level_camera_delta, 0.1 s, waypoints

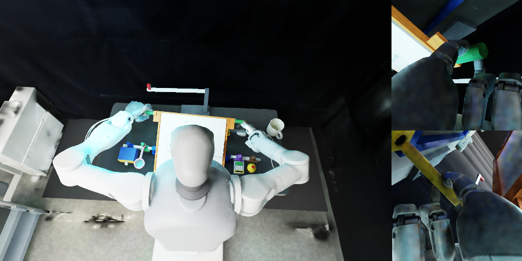R 226 1185 665, -81 54 21, -22 5 -97, 14, tips -42 -85 196, -41 -107 196, -24 -78 97, -3 -79 92, 16 -86 81. L -272 1070 693, 30 89 35, 11 -40 91, 17, tips -43 85 192, -43 113 193, -24 80 99, -4 81 93, 14 86 82. Camera 1281, 1 88 47, 100 -1 0

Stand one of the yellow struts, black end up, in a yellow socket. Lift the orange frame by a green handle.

R497501500500500500486t500500500m500500500 L499501500500499500483t499499500
